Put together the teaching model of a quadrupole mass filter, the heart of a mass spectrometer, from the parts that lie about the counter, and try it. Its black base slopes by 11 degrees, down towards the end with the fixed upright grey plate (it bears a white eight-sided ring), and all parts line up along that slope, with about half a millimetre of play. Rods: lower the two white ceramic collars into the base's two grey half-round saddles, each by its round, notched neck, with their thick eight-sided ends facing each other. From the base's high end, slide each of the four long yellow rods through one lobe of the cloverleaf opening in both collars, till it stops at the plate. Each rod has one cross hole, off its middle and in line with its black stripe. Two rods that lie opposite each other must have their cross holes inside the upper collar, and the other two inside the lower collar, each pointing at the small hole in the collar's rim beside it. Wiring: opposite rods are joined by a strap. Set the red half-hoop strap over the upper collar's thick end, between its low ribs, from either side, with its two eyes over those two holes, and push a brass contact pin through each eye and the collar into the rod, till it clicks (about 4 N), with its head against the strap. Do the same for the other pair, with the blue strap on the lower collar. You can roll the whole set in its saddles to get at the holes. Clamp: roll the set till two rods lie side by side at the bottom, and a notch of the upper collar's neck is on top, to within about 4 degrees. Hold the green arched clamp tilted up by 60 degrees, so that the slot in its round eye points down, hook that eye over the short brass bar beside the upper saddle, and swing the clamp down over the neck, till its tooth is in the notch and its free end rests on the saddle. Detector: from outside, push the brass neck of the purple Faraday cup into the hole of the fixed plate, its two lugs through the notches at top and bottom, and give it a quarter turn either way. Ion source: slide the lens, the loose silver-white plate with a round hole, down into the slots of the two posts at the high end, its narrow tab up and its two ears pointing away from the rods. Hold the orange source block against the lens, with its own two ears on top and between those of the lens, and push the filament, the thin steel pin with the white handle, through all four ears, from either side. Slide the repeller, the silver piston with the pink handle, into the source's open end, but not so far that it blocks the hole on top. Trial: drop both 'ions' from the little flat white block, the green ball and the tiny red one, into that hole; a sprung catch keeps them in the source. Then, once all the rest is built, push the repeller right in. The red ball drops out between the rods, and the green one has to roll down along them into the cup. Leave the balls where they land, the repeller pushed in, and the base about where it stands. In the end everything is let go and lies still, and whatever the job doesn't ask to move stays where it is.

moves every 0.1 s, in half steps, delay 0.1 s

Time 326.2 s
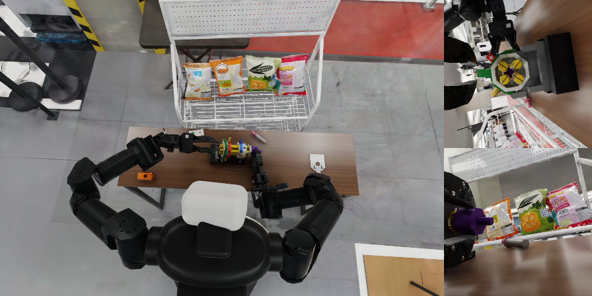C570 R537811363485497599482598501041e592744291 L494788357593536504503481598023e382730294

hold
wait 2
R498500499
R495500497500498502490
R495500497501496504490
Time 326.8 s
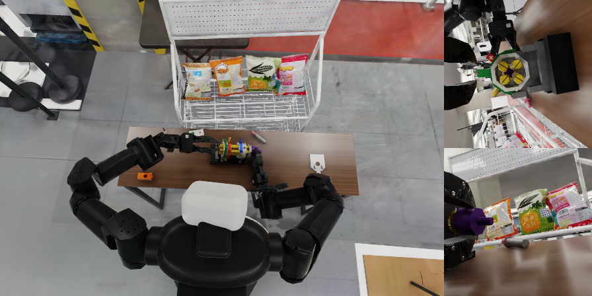C570 R537811363485497599482598501041e592744291 L494788357593536504503481598023e382730294

R495498495
R493498496
R489498499
R487498497
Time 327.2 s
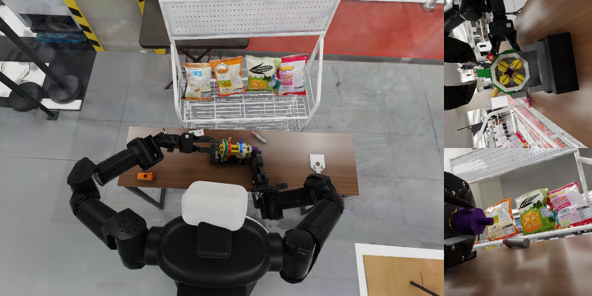C570 R537812363484496599481598501041e593744291 L494788357593536504503481598023e382730294

R485496498e504506491
R483496498e504508491
R500500500500500500490
hold
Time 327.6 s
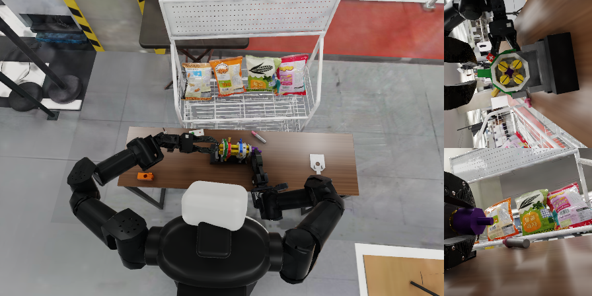C570 R537811363485496599482598501041e593745290 L494788357593536504503481598023e382730294

hold
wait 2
R500500498499498502490
R501500498
R500500498
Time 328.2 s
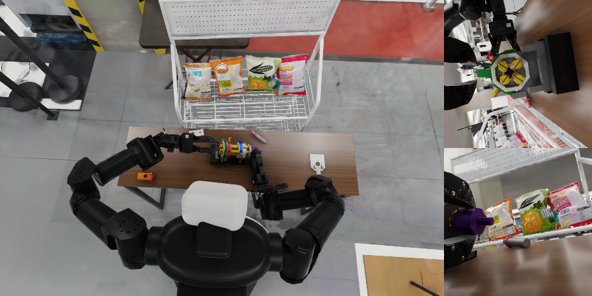C570 R537812362484496599481598501041e594745289 L494788357593536504503481598023e382730294

hold
R498498500
R496498501
R496498501
R496498499
R494496500
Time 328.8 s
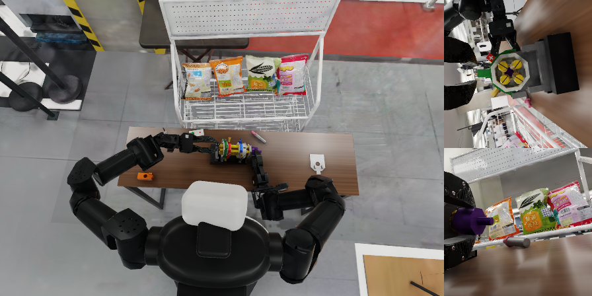C570 R537812362484496599481598500041e594745289 L494788357593536504503481598023e382730294

R494496500
R494498500
R496498499
R494498500
R490496501
R487496499
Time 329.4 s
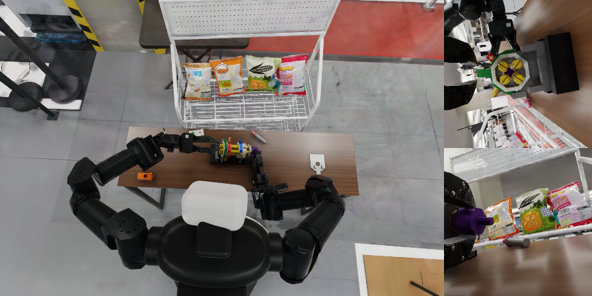C570 R537812362484497599482598500041e594745289 L494788357593536504503481598023e382730294

R485496500
R484496500
R500500500500500500490
hold
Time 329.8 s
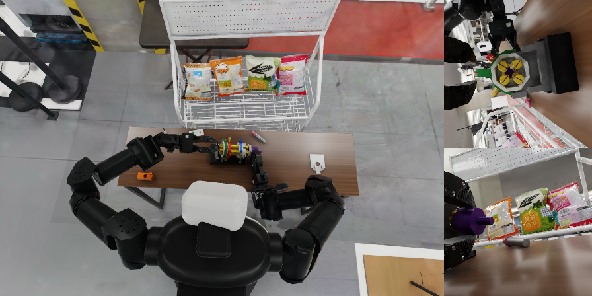C570 R537812362484497599482598500041e593745289 L494788357593536504503481598023e382730294

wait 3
R500498500500498502490
R502498500501496504490
R500498500
hold
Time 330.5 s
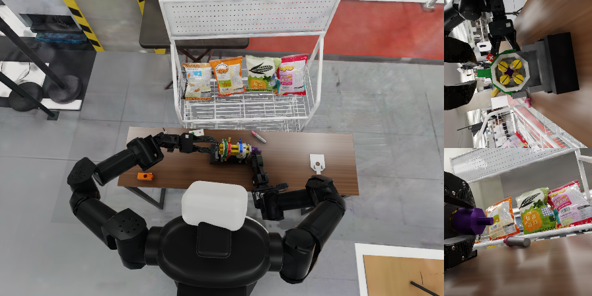C570 R537812362483497598481598500041e594745289 L494788357593536504503481598023e382730294

R498498500
R496498501
R496498501
R496498501
R494498501
R494498501
R496498499
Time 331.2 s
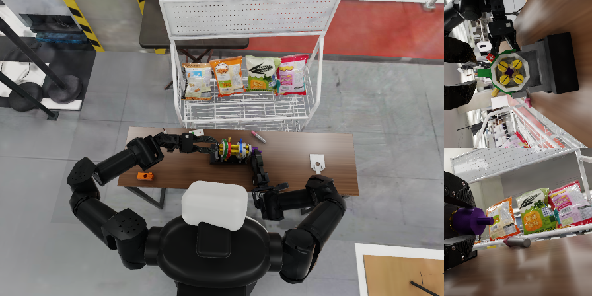C570 R537812362483496598481598500041e594745289 L494788357593536504503481598023e382730294

R496498499
R494498500
R492498500
R494498500
R496498499
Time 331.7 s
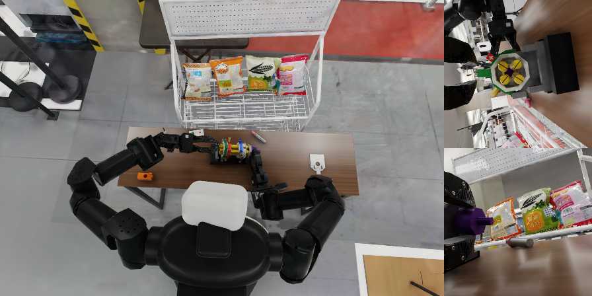C570 R535811362482496598481598500041e593745290 L494788357593536504503481598023e382730294

R496500499
R494500500
R496500499
R496500499
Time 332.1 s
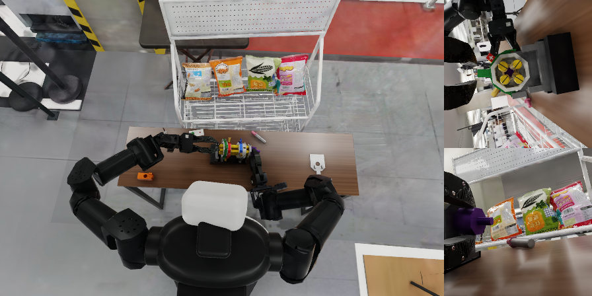C570 R535811362483496598481598501041e593745290 L494788357593536504503481598023e382730294

R496500499
R496500499
R496500499
R496500499
R496500499
hold
R498500499494500501508
R498500499490498501500
R496500499482496501500
R498500499475494500500
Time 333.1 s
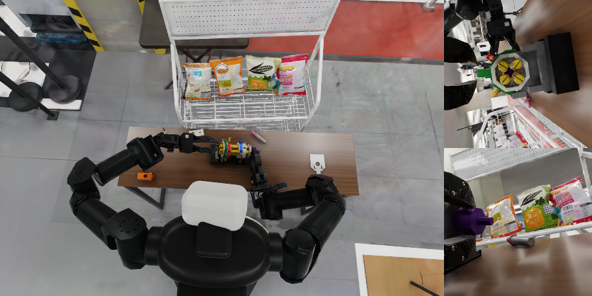C570 R535811362482501598481598495041e595743290 L494788357593536504503481598023e382730294

R498500499473494501500
R500500498473494499500
R500500498471494499500
R500500498471494501500
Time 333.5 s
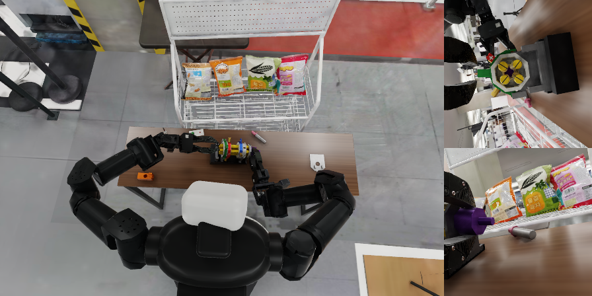C570 R534812362478522595482595473041e601733291 L494788357593536504503481598023e382730294

R500500498471494501500
R500500498471496501500
R500500498471496501500
R500500498471494499500
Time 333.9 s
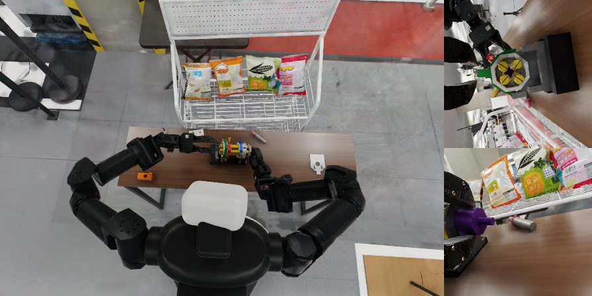C570 R534812362475539589483588456041e605725292 L494788357593536504503481598023e382730294

R501500498471494499500
R501500498471494501500
R501500498471496501500
R501498498473496501500e505456505
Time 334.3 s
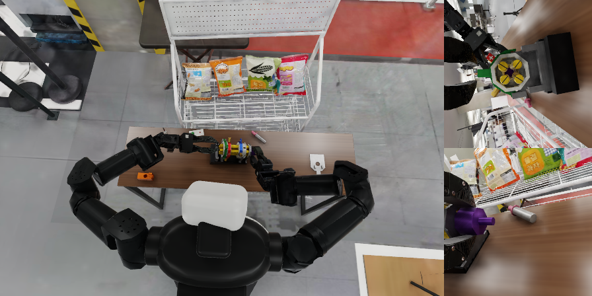C570 R534812362471556577485577438041e608716292 L494788357593536504503481598023e382730294

R501498498473496501500
R502500500471494499500
R502500500471494501500
R502500500471496501500
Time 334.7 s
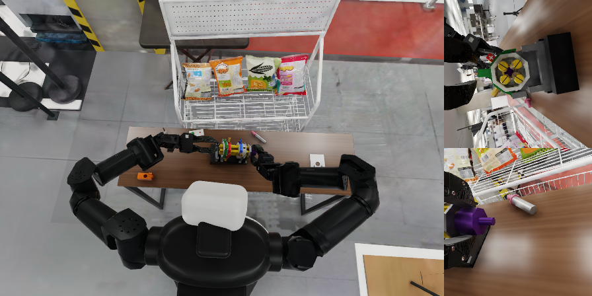C570 R534813361468571563489563423041e609708293 L494788357593536504503481598023e382730294

R502500500471496501500
R502500501473496501500
R502500501473496501500
R502500501471496499500
